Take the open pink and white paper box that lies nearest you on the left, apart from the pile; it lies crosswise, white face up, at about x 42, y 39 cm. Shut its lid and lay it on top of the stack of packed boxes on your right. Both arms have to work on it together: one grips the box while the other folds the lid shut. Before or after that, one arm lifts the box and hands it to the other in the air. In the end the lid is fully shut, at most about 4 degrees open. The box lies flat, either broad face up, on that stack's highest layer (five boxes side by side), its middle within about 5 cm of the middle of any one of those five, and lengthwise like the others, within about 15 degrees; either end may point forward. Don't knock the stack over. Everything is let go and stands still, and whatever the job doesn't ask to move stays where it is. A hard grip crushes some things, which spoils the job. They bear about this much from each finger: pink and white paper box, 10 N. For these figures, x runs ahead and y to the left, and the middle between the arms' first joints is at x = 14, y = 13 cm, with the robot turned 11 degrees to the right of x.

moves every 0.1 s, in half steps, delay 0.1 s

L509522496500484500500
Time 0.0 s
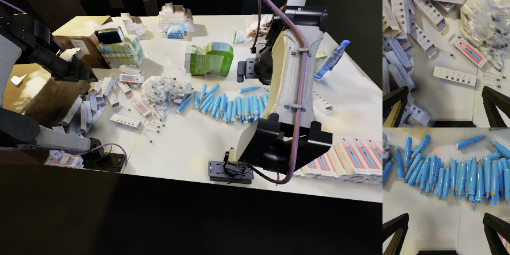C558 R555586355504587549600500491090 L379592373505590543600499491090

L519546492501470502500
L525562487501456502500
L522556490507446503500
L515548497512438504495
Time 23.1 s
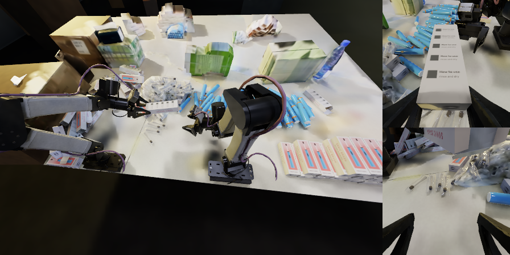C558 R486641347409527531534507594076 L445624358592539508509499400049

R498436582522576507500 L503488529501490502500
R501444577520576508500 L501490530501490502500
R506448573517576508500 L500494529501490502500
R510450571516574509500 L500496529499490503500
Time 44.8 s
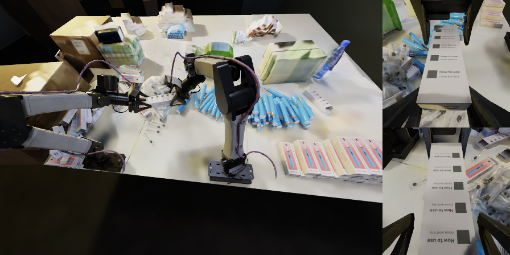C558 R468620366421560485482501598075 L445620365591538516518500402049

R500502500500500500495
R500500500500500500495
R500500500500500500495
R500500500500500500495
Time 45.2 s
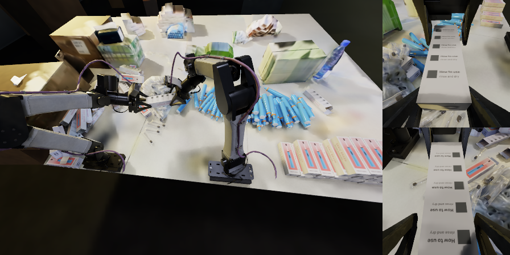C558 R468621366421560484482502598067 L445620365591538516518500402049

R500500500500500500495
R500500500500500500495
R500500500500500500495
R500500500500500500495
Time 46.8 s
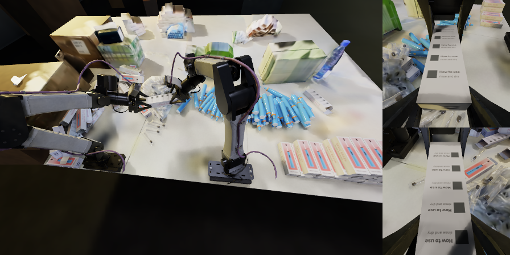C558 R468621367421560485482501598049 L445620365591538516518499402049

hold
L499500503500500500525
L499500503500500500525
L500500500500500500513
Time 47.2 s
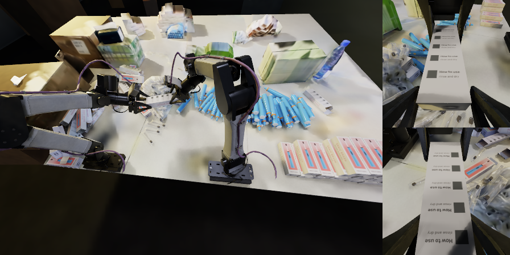C558 R468621367421560485482501598049 L445620365591538516518499402066

L500500500
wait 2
L483490497
L465480495
R529496492500508500500 L454472493
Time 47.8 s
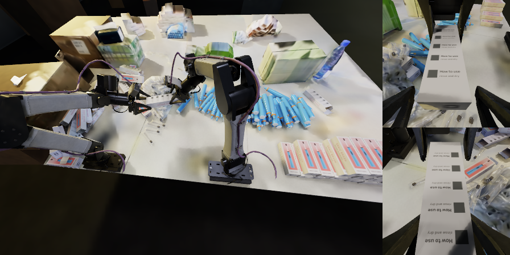C558 R468621367421560485482501598049 L444620365591538517518500402073

R559496487502516499500 L457470486
R582488482503524498500 L463476477497506499500
R565480496507520500500 L473486482496506501500
R564478502510522500500 L474486479494506499500
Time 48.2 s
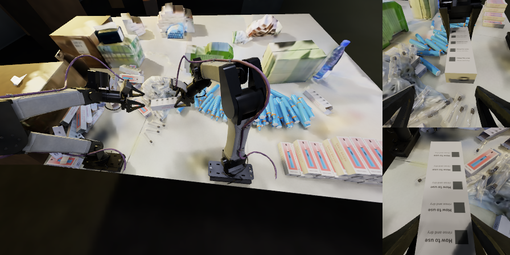C558 R474622362421560486487506599049 L438616366591538519520502402073

R569486501509522499500 L473486478494506499500
R585492493508526497500 L465482478493504497500
R564488502508522497500 L475484478496506498500
R565486499509520496500 L488490479495506496500
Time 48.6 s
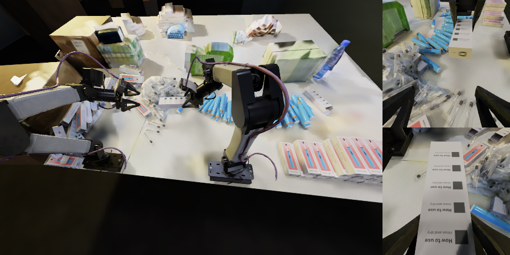C558 R486620360420559498501504600049 L432613365590539519520502402073

R573490496507522495500 L498496479495506496500
R590494490505528494500 L500496483495504496500
R569494494507520495500 L500496486495504496500
R565494489505518494500 L499496488495504496500
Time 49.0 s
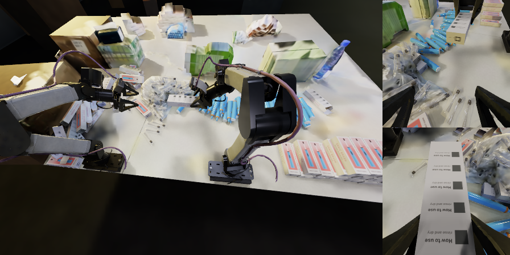C558 R497618359420559510514502599049 L432613364590539518519502402073

R571498488505518494500 L499496491
R591498484503524493500 L499496496
R569496487504518495500
R564496483504516495500
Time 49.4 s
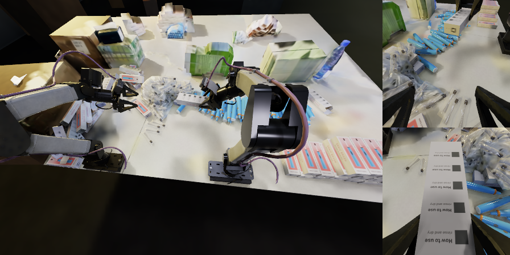C558 R509617357422560520526501597049 L432612362591538516517500401073

R569498477504518495500
R587498475501524494500
R564494480502516496500
R560496478502514496500
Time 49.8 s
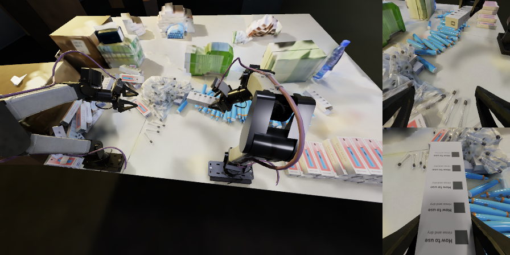C558 R520616355427561531538499593049 L432612362591538516517499401073

R565496475502514496500
R583494472502522496500
R557494478502514496500
R555492474501512497500
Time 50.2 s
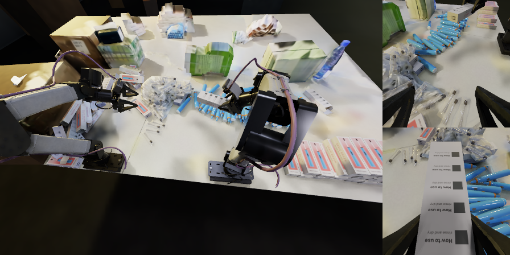C558 R532616352431561539549498587049 L432612362591538516517499401073

R561490473503514498500
R582488471503522498500
R559488479503514498500
R556486479503512498500
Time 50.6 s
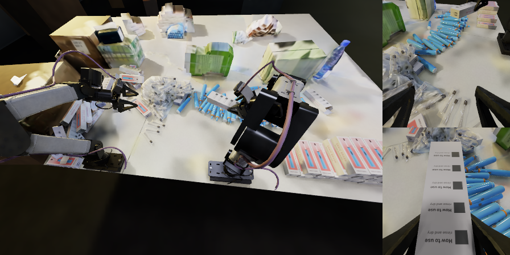C558 R542616349437561547559498581049 L432612362591538516517499401073

R564488476501514497500
R582488471501522497500
R560490478501514497500
R555492474499512498500
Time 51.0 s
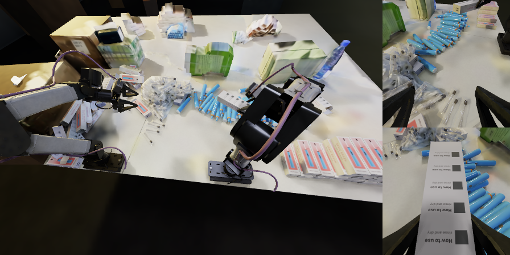C558 R553615345443561555567496574049 L432612362591538516517499401073

R561492468499514498500
R581492462499520498500
R559494469499514498500
R555494467497512499500
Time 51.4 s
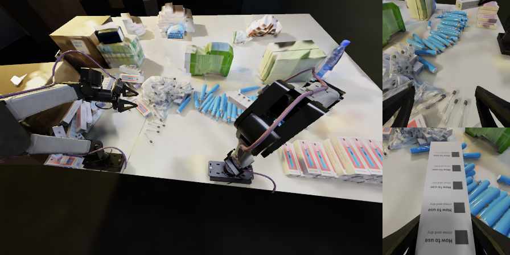C558 R564614341450560562575495565049 L432612362591538516517499401073

R558494460496514498500
R575494454496520498500
R554496463496514498500
R551500461494512499500
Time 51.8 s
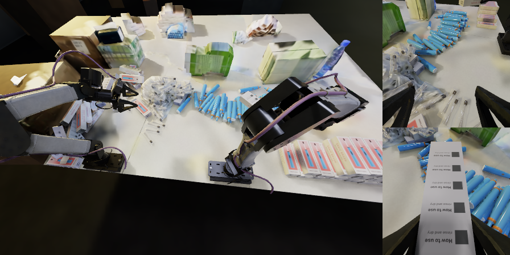C558 R575614337458560569582493556049 L432612362591538516517500401073

R553500454494514502500
R571500444494520502500
R552500455493514500500
R546500454493512500500
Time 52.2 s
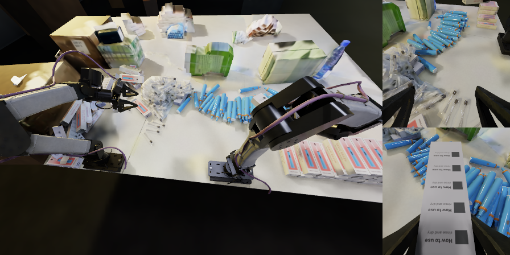C558 R583613332465559573587492548049 L432612362591538516517500401073

R548500450494514502500
R565502439494520502500
R547504451493514505500
R543504449493514505500
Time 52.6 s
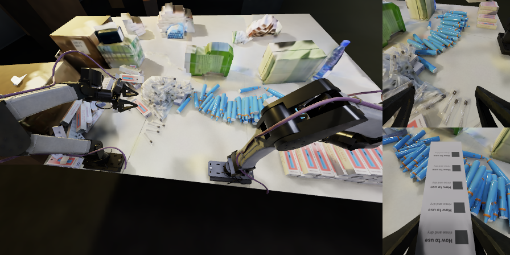C558 R593613326475559577592490538049 L432612362591538516517500401073

R546502444495514503500
R559504431495520503500
R542504445495514503500
R539506444496512505500
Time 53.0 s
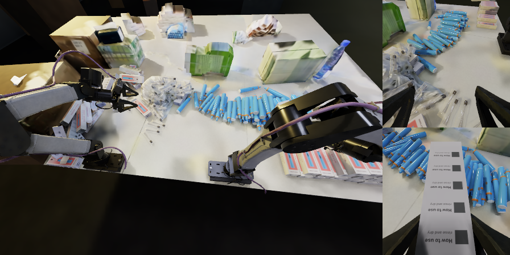C558 R602613319484559579596490527049 L432612362591538516517500401073

R543506442496512505500
R555506428496516505500
R540506441496512505500
R536506444496512505500
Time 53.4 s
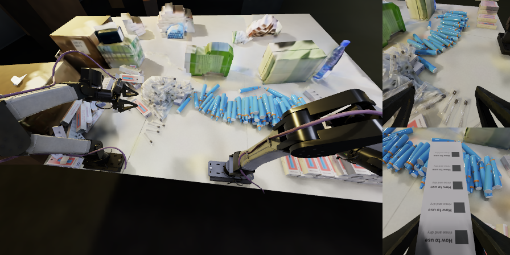C558 R611614310494559580598489515049 L432612362591538516517500401073

R539506440498514504500
R552506431498518504500
R538506442499514506500
R538506445499514506500
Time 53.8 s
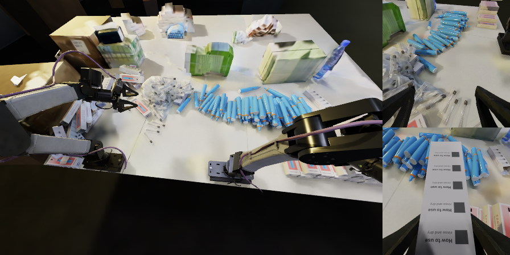C558 R619614301502560580599488506049 L432612362591538516517500401073

R542502445500516507500
R550502439500520507500
R539504447500518507500
R530504455503516508500
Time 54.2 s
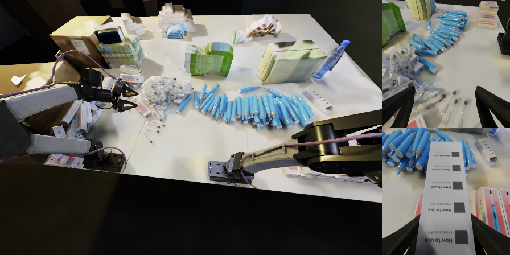C558 R627615293509560579599487498049 L432612362591538516517500401073

R527502462503514508500
R530502462502514506500
R527504465503514508500
R521502471503512508500
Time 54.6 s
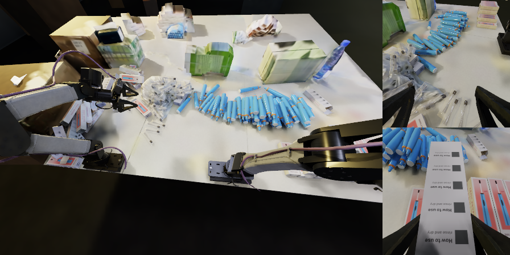C558 R632615288514560579599488492049 L432612362591538516517500401073

R519502475503510505500
R516502474503510505500
R515504475503510505500
R517504476501510504500
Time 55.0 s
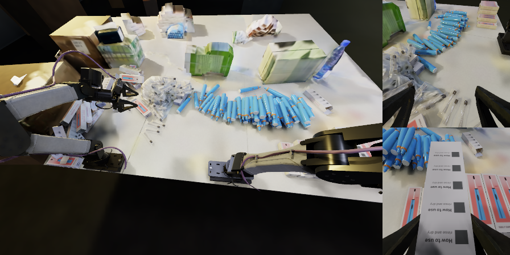C558 R634615286516560579599488488049 L432612362591538516517500401073

R517504476501508504500
R515504480501506502500
R511506480502506503500
R506506484501504504500
